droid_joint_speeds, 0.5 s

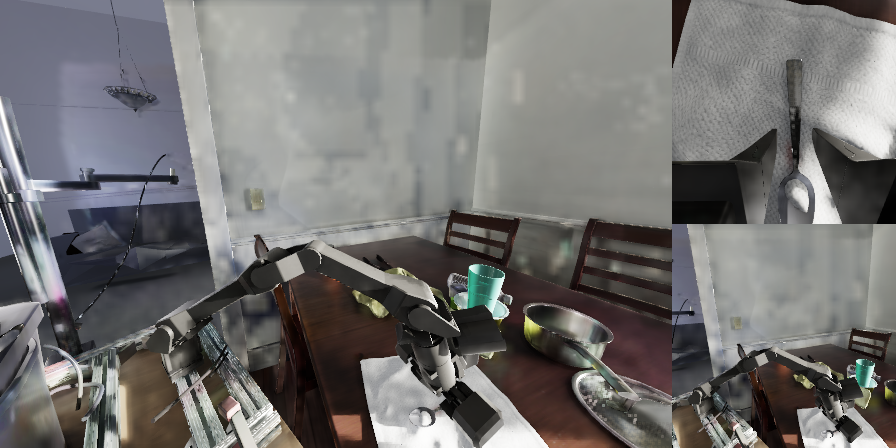R joints -62 150 124 -48 -11 -30, 478 298 23, 15 31 -94, 87 -49 -2, 32. Camera 537 -81 455, -63 75 -21, 77 63 -4

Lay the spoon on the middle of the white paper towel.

[-0.02, -0.15, -0.06, -0.07, -0.01, -0.01, 0.18]
